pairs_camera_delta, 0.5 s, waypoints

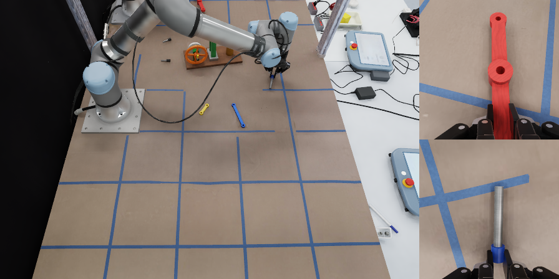R 312 -319 1360, 0 51 86, -97 -21 13, 16. L -74 -882 1693, 16 91 39, -96 23 -13, 20. Camera 1018, 0 -51 -86

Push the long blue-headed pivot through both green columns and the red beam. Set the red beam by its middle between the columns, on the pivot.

R: position x=-54 y=-33 z=-57 rotation rx=+0.1 ry=+13.8 rz=+24.2 grip=-15 | L: position x=+8 y=+49 z=-119 rotation rx=-9.8 ry=-15.7 rz=-11.9 grip=-20
